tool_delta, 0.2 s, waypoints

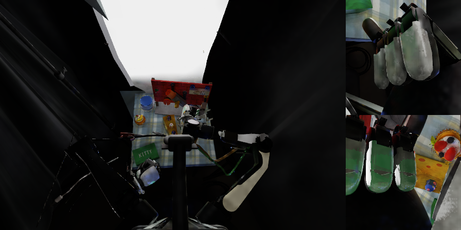R 145 893 434, 47 87 -13, 41 -35 -85, 37, tips 49 109 70, 59 54 81, 27 85 -5, 45 78 -12, 57 81 -32. L -148 1011 235, 0 90 43, 94 -14 30, 40, tips 36 -107 74, 40 -43 81, 18 -76 6, 34 -76 -8, 48 -75 -21. Camera 1076, -1 88 47, 100 1 0

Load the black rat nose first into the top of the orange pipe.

R476479488504498504509t500500500i500500500 L500500500500500500506t500501500i500499500m500500500
